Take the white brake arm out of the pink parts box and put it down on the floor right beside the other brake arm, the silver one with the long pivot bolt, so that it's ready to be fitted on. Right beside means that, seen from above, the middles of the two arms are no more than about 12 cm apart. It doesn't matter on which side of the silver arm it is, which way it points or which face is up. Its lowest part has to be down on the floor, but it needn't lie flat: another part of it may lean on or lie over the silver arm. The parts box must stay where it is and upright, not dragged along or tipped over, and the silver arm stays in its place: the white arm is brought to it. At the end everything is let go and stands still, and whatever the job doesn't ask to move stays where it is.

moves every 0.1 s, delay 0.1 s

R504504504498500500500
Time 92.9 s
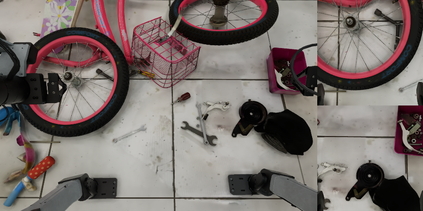C571 R600606303499587550600501502098 L424609299499589546600500503098

R507508507497499500500
R518519518492498499485
R525526526489496499485
R534535537486494498479
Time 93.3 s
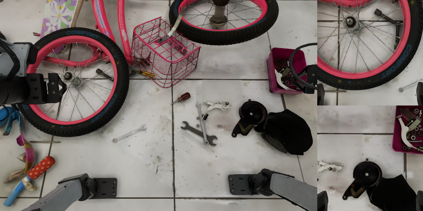C571 R604611306499590543600501501087 L424609299499589546600500503098

R538536542486492498485
R541536545485491497478
R543537545485491497485
R545539545487491494478
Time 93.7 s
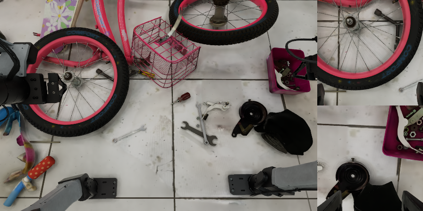C571 R618629322495598519600504507055 L424609299499589546600500503098

R546542543489492493485
R539544535491493493484
R533546528491494493490
R525545519492495496495
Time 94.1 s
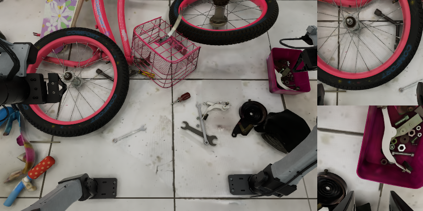C571 R629645333497600506599502513033 L424609299499589546600500503098

R519544515493497498500
R514533509497498498500
R511522508
R506509502
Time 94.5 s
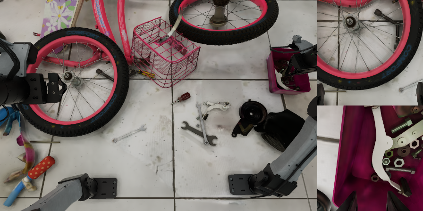C571 R633660338498600498599503515031 L424609299499589546600500503098

R504504499
R504500499
R504498500
R504498500
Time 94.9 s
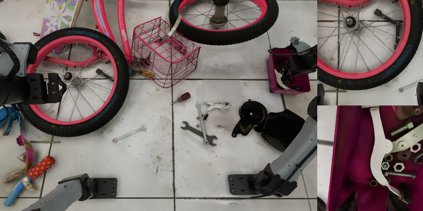C571 R633662338498600498599503516031 L424609299499589546600500503098

R504497500
R504497500
R503497500
R502497500
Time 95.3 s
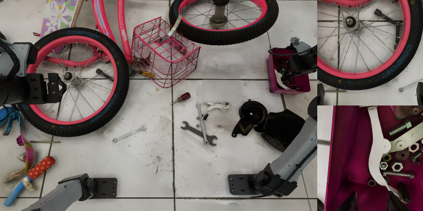C571 R634662338499600498599501516031 L424609299499589546600500503098

R501497500
R500497501
R500497501
R500498501
R500498501
R500498501
R500498500
R500498500
R500498500
R500498500
R500498500
R500498505503497502500
R501498510506494503500
R502498517511490506495
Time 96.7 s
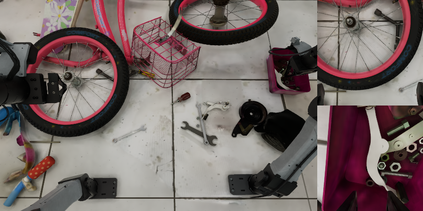C571 R635662338500600500598501518031 L424609299499589546600500503098

R501498522514487508495
R498500523515485510495
R495501523515483511500
R491512520510487509500
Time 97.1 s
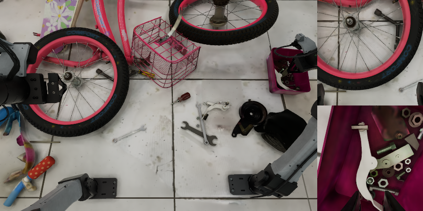C571 R638662345494599515595502530024 L424609299499589546600500503098

R489524517506491507500
R486537512501495506500
R485546506497497506500
R485546504496498506500
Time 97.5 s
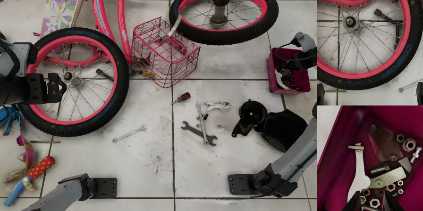C571 R639665350492597523594500535024 L424609299499589546600500503098

R484546504496498506500
R483543502495498506500
R483539501494498506500
R485532500495499506500
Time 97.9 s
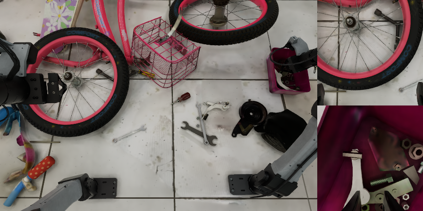C571 R638672351491597523593500536024 L424609299499589546600500503098

R487527500496499506500
R487525499496499506500
R487524499495499506500
R488524499495499505500
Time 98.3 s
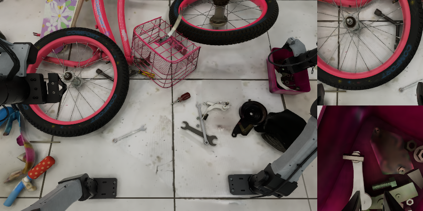C571 R638673351491597523593500536024 L424609299499589546600500503098

R488523500496499505500
R489518500496499504500
R492509500498500503500
R496506500
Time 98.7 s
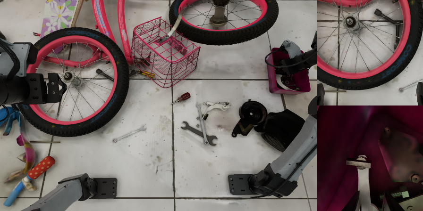C571 R635677351487597520593504537024 L424609299499589546600500503098

R498506499
R500504499
R501499499
R502496500
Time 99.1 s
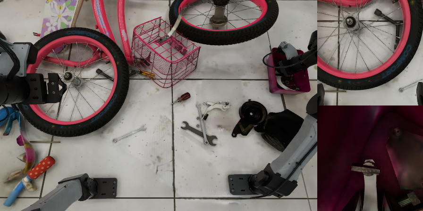C571 R634680351485597518593507537024 L424609299499589546600500503098

R502495501
R502495501
R502495501
R502496501
R502496501
R502496501
R502496501
R502496501501500499476
R502496501501500499476
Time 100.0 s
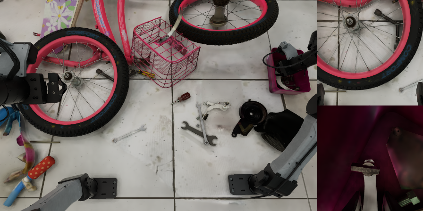C571 R634680351485597519593507537015 L424609299499589546600500503098

R502497500500500499485
R502497500500500499485
R502497500501500499485
R503494506
R503491509
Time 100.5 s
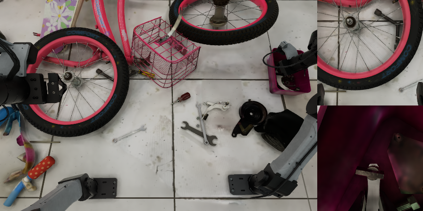C571 R634679351486597518593507537015 L424609299499589546600500503098

R503483514
R500485514
R497479509500500501490
R495470507502500500490
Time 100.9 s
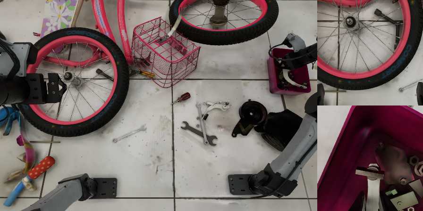C571 R635669354487597520593505536015 L424609299499589546600500503098

R496462507506500499490
R496460507508499498490
R496467504507499498490
R496467505508499498490
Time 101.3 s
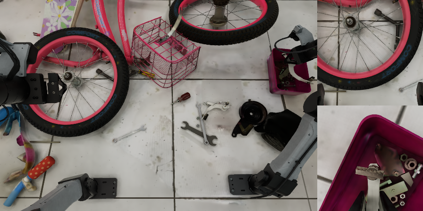C571 R635660355489597523593502536015 L424609299499589546600500503098

R496473505507499498490
R496479505506499499490
R496485504505499500490
R496487504504499500490
